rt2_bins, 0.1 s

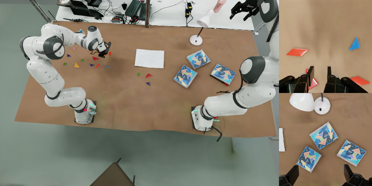R 547 -582 518, 0 5 -100, -3 -100 -5, 87. L 528 424 60, 0 1 -100, -98 18 0, 31. Camera -209 18 1172, 31 2 -95, 6 -100 0

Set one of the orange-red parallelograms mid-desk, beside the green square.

0 128 128 128 128 128 128 1 139 149 127 128 128 132 165
